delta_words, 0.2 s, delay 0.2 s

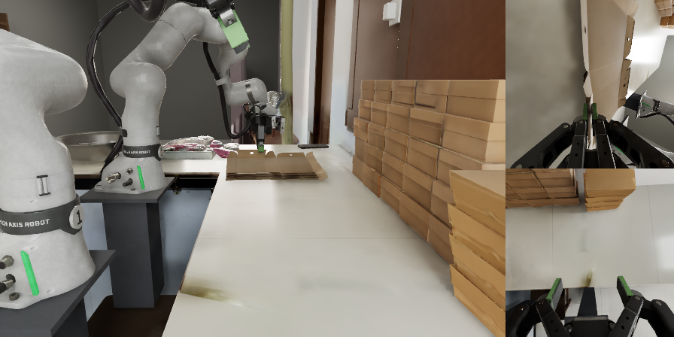R -14 -42 506, 46 89 0, -1 1 -100, 85. L 34 281 1440, 3 67 -74, 3 -74 -67, 4. Camera 340, 0 24 97, 100 0 0

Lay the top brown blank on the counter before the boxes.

L right 1 up 45 near 4 tipnear 5 close 4
